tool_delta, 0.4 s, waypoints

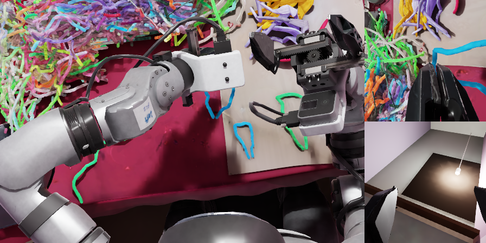R 47 566 147, -42 -88 22, 91 -41 9, 78. L -50 812 178, 44 79 43, 13 42 -90, 3. Camera 940, -12 99 9, 99 12 0

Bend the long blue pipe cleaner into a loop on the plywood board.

R505527511489494495502 L524558540511494514497
